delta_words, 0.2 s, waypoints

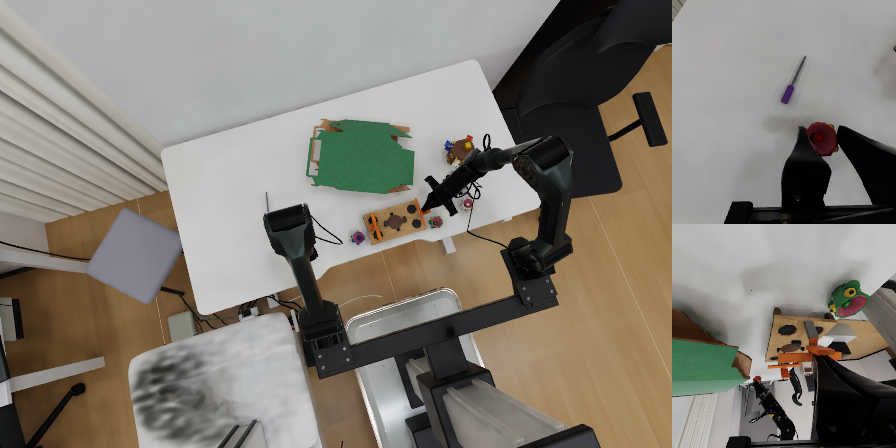R 297 1161 297, -47 81 -36, 50 -9 -86, 0. L -155 1197 240, -32 81 49, 84 0 54, 39. Camera 1255, 0 98 21, 100 0 0

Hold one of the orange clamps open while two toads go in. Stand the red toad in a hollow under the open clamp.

R right 9 down 3 away 1 tipnear 3 tipleft 11 L up 3 away 1 tipaway 0 close 6
